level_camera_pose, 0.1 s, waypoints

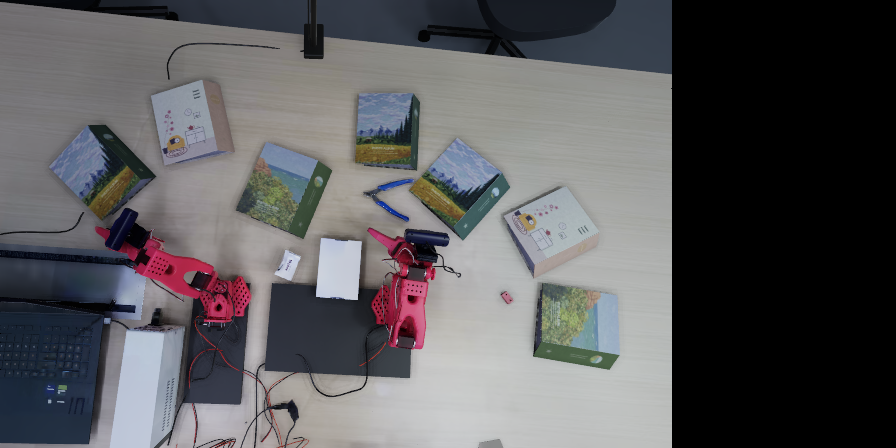R 199 907 119, 7 88 47, 87 18 -46, 115. L -471 920 141, -84 40 37, 41 91 -8, 20. Camera 945, 5 98 17, 100 -5 0
R550727280507588547587518454115 L382730285416540537541591492020

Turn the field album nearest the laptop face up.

L380731291417538541538592492020
